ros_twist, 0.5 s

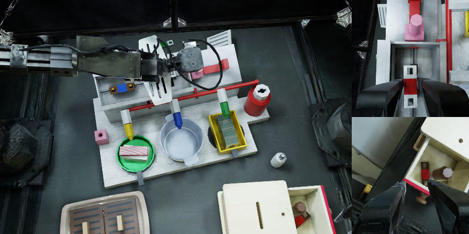R -251 -325 149, -23 54 -81, 85 52 11, 28. L 133 35 172, 45 -28 -85, -89 -18 -41, 20. Camera -283 18 805, 42 0 -91, -5 -100 -2

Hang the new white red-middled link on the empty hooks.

right_twist: {linear: {x: 0.000, y: 0.000, z: 0.000}, angular: {x: 0.00, y: 0.00, z: 0.00}}
right_gripper: {position: 0.028}
left_twist: {linear: {x: 0.001, y: -0.002, z: -0.032}, angular: {x: 0.08, y: 0.00, z: 0.00}}
left_gripper: {position: 0.000}
